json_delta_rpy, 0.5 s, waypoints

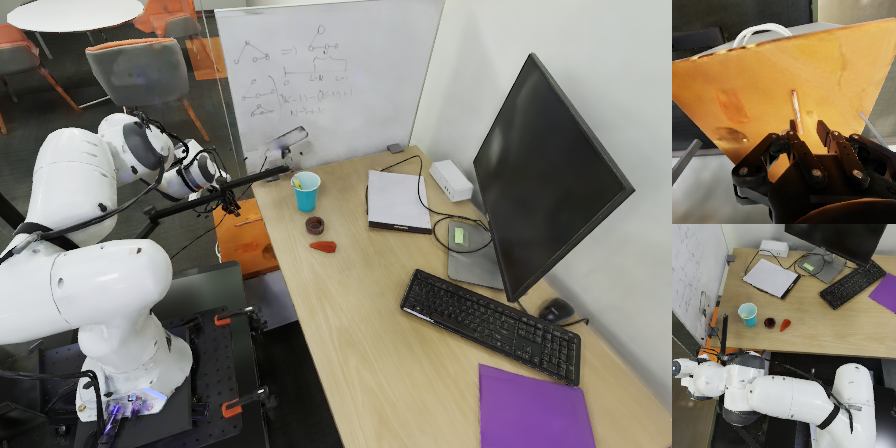R 209 652 -149, 33 -9 -94, 13 99 -5, 37. Camera 265 -341 821, 24 62 -74, 95 -31 4

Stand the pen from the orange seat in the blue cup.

{"arm": {"position": {"x": -1.8, "y": -8.9, "z": -29.6}, "rotation": {"roll": -2.2, "pitch": -0.5, "yaw": -1.9}, "grip": 0.43}}
